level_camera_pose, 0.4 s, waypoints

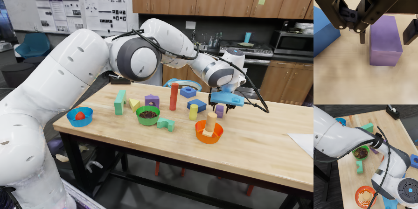R 345 479 770, 10 96 26, 94 -1 -34, 62. Camera 505, 1 50 86, 100 -2 0
R586620443510596526594499466062

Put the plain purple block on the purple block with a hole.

R586619442510596526594500466062
